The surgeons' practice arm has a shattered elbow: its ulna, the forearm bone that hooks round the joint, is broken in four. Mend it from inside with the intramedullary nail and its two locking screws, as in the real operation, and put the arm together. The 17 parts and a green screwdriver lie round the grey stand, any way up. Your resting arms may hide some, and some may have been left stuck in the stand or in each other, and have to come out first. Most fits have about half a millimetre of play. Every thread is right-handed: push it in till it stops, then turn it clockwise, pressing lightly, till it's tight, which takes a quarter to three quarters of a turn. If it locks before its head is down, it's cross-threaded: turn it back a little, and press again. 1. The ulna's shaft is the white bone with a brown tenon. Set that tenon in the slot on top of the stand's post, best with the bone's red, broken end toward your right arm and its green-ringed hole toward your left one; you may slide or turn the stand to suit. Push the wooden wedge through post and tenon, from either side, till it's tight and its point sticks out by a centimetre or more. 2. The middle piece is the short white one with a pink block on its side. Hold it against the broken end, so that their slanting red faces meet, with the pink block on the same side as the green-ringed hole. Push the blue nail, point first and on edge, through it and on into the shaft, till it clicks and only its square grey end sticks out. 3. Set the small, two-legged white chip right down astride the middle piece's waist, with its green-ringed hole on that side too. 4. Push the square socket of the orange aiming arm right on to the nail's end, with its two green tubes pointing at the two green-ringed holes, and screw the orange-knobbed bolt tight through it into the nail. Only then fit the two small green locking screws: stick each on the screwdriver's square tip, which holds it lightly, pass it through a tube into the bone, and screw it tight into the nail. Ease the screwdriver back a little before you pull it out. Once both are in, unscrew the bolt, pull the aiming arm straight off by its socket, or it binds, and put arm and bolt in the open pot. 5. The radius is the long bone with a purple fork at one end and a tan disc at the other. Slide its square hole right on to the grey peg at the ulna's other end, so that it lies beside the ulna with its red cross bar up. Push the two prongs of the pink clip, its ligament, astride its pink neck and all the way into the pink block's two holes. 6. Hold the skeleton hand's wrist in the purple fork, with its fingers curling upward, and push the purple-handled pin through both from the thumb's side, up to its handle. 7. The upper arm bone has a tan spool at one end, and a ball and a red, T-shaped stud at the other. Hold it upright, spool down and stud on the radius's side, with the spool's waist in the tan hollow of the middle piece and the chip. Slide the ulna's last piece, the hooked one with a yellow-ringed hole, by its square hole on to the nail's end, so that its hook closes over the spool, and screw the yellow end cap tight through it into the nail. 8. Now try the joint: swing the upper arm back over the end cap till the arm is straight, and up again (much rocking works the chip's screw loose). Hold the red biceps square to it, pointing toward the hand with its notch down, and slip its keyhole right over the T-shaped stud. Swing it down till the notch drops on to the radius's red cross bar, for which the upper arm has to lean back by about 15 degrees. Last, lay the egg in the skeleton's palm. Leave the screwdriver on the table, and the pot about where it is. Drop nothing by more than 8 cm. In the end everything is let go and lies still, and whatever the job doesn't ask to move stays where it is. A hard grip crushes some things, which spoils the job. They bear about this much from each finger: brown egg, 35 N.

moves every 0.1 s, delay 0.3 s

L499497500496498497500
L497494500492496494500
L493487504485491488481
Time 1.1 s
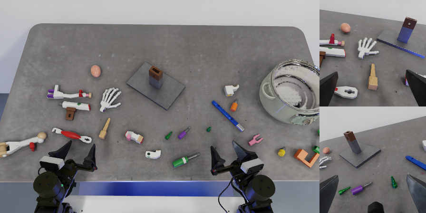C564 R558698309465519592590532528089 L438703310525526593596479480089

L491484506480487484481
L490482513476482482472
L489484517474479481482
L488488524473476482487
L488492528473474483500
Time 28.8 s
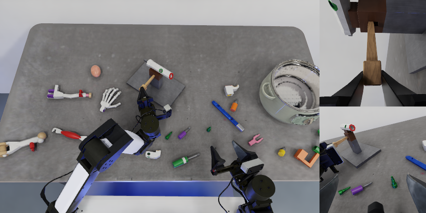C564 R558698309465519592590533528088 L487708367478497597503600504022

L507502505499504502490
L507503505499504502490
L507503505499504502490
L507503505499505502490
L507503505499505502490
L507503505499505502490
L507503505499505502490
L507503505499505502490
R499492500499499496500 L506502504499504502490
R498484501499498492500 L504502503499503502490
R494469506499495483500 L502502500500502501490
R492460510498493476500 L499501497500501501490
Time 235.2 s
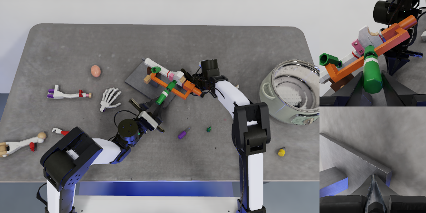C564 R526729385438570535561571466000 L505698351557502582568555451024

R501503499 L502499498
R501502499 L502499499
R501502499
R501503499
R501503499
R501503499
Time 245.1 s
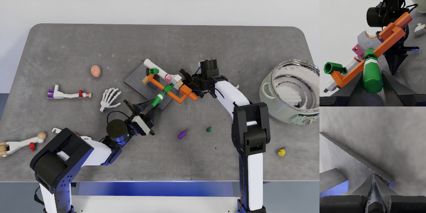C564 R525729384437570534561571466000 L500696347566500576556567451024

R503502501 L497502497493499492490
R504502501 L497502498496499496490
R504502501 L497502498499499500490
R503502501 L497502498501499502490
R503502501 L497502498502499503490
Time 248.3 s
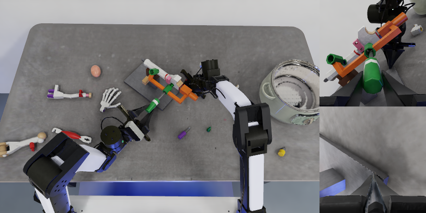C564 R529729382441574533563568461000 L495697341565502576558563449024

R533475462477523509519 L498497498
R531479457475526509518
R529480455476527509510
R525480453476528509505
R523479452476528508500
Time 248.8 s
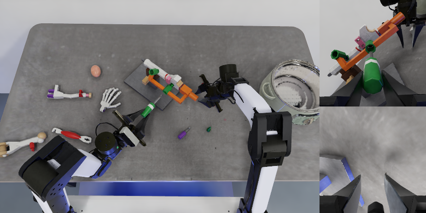C564 R547726365450583523546548426030 L492697338564501577559563450024

R518480454478527507500
R515481455480526507500
R508483468486521506500
R503484480491516506500
R497485495498508506500
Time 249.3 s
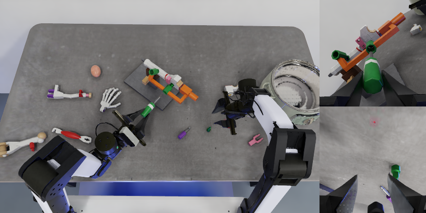C564 R560723339454589507506511401037 L492697338564500577559563450024

R495486502502504506500
R493486507505502506500
R493486508505502506500
R493485509505501505500
R493486509505501505500
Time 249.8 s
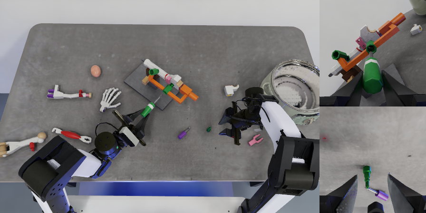C564 R564722329454589500490495401037 L492697338564500577559563450024

R494488508504501505500
R496493505503501503500
R498496503
R500498501
hold
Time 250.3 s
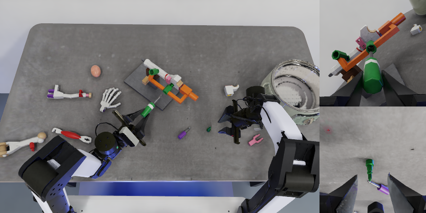C564 R562720331451587504489498401037 L492697338564500577559563450024

hold
R497505500
R494509501
R490516501
R489519501
R490518502
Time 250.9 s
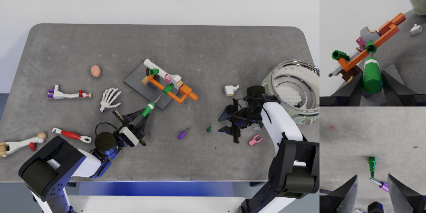C564 R562720332451587505488500401037 L492697338564500577559563450024

R494511502
R495509501
R496509501
R495510500
R496509500
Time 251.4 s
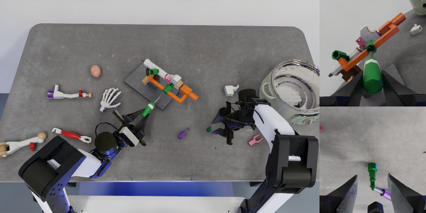C564 R558726332451587505488500401037 L492697338564500577559563450024

R496509500
R497507500
R498506500
R498506500
R498506499500500500462
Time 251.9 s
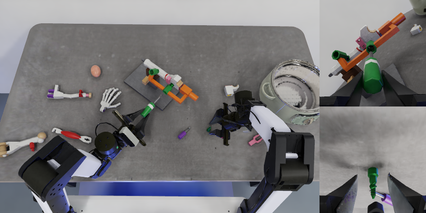C564 R556729333450587505488500401037 L492697338564500577559563450024

R499504499500500500462
R500502499500500499476
R500501499499500499487
R500501499499499499487
R500501499500499500487
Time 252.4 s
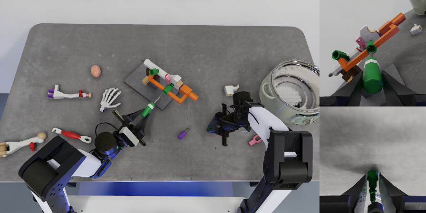C564 R555731333450587506488500401014 L492697338564500577559563450024

hold
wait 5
R499496500 L495499502495499497490
R499492500 L491498503490498494490
R493484499504497503490 L481497505480496488490
R487477500509495506490 L473499505473495484490
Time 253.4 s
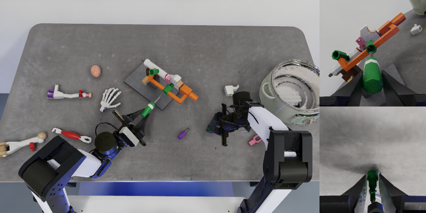C564 R555731333450586505488500401014 L492697338564500577560562450024

R475475497517488513490 L467500501467493479490
R467476495523484517490 L466503497464492477490
R463476492528480519490 L465505491464490475490
R463474491532478519490 L465507487464489475490
R468476495535477514490 L466508482465488474490
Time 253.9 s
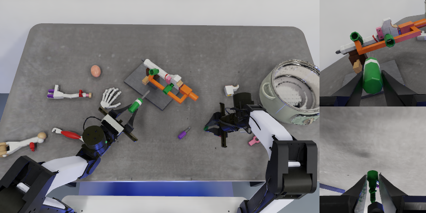C564 R549724331442581511497512401014 L480692340558511581576528442024

R473478500537477509490 L467508479466487474490
R478481507539478503490 L470510475466485473490
R481483511540478499490 L472510472467484473490
R483484513542479496490 L482506474468487472490
R483484512542480496490 L492502476469489471490
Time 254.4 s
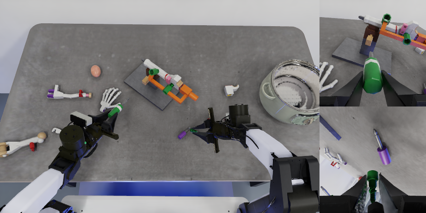C564 R535717327422559521521557421014 L463692333550531581586467460024

R483483511542481496490 L508489482469494470490
R483481511543482496490 L519479487469498469490
R482480510544482495490 L524472488469500470490
R482479508544483495490 L525471487468500470490
R483478507544484495490 L524469485466499472490
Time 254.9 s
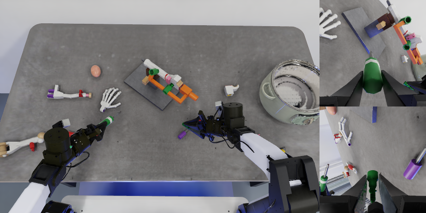C564 R528712332417549528543587476014 L458690323553546571564423502024

R483477505544485495490 L523467484465499473490
R482475503545485495490 L520466481463499475490
R483474502545486495490 L520465479463499475490
R483473500546487496490 L517465479463499478490
R484472498546488496490 L515465479464500480490
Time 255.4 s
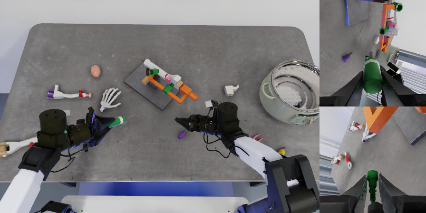C564 R520704334413537534549577541014 L468675319573548548525415546024

R484471495546489497490 L511474482472500485490
R485471494546490497490 L508481486479500490490
R485470492546491497490 L504490492489500495490
R486470490546492497490 L502495495495501498490
R487469487546493498490 L501498497
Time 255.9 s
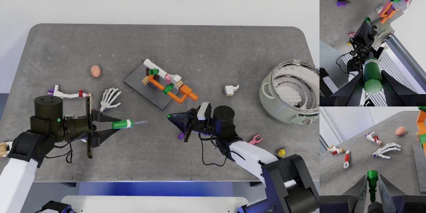C564 R512695333409520536540530587014 L475661311586543527502444583024

R488469486547494499490 L501498498
R489469484547496500490 L501497498
R490469482547497500490 L501497498
R492471481544498501490 L501498498
R493472481542499501490
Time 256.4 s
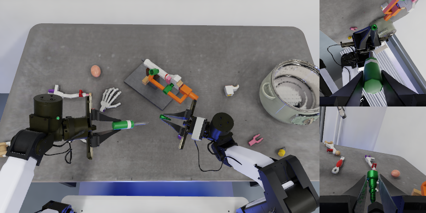C564 R506683327405501532530465589014 L475660310587543524500451587024

R496477484532499502490
R498484488523500502490
R499491493513500501490
R499495496506500501490
R500497499
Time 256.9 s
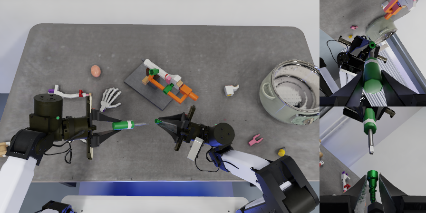C564 R503672319404484525528421555014 L475659310588542523501451587024

R500497499
R500497499
R500497500
hold
hold
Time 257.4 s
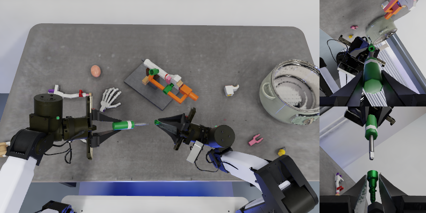C564 R502671318405481524528417548014 L475659310588542523501451587024

hold
L500500500498499499490
L501500501496498499490
L502500501491496498490
L502500502488494497490
L502501502485492496490
L502502503484491496490
L502503503483491497490
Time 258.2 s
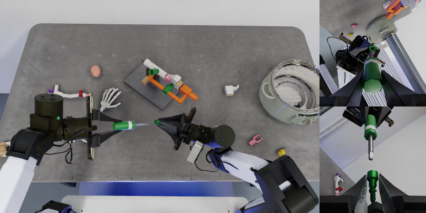C564 R502671318405481523528417548014 L476659310588542522498457590024

L502503503482491497490
L502502503482490497490
L503502503482490496490
L502502503484491497490
L502502503484492497490
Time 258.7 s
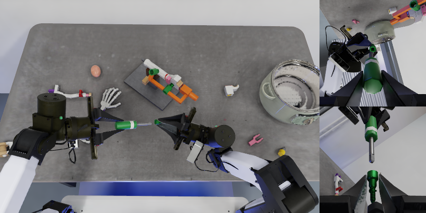C564 R502670318405481523528417548014 L477659310588543522485480597024

L501502503487493498490
L501502502490494498490
L500502502495496499490
L499501501498498500490
L499502501
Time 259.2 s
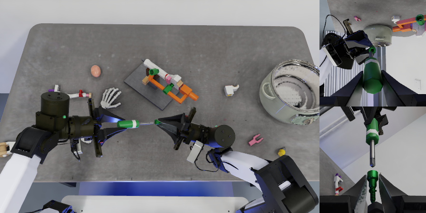C564 R502670318405481523528417548014 L479659311588543522475503597024

L499503501
L499503501
L499502501
hold
hold
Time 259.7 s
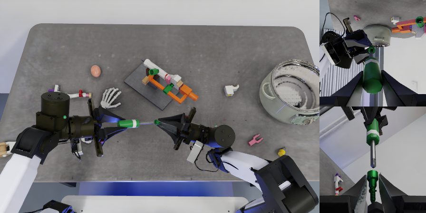C564 R502670318405481523528417548014 L479659311587543522473505596024

hold
L501501500
L502501501
L504501501
L505500502
L506500502
L506501502
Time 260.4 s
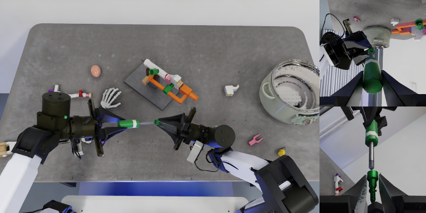C564 R502670318405481523528417548014 L479660311587544522472506596024

L505501502
L503501501
L502500501
hold
hold
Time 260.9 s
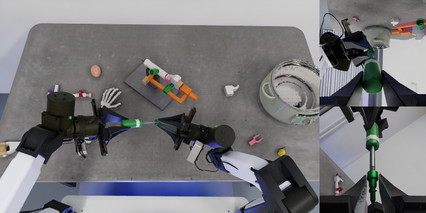C564 R502671318405481523528417548014 L481661312587544523472506596024

hold
L502500500
L503500501
L504501501
L505502501
L503501500
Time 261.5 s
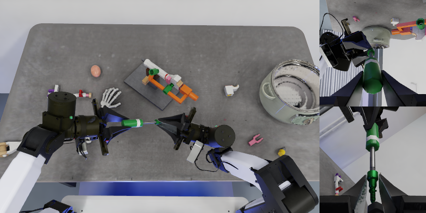C564 R502671318405481523528417548014 L482661312587544523472506596024

hold
R499500498
R499500498
hold
hold
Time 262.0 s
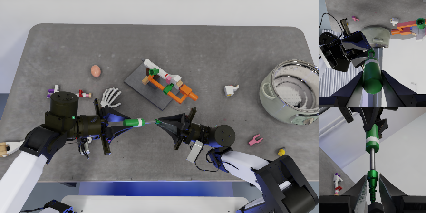C564 R502671318405481524529417548014 L483661312587544523472506596024

R500501499500499500514
R500501499500499500514
R500500499500500500511
R501500502
R501501503
R501502502
R501502502
R505502500 L499499504502499502490
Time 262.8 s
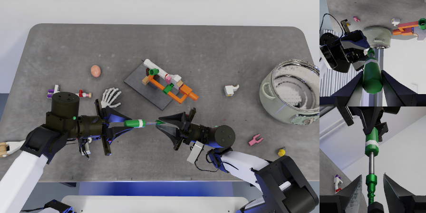C564 R502670317405481523528417548026 L483662312587544522472506596024

R510503499 L499498507503499503490
R517500499498500500500 L498499520508498508490
R521498500496499501500 L498500531512497512490
R520489512486500504486 L497502545517496518490
R517481522478500507486 L497503552520497523490
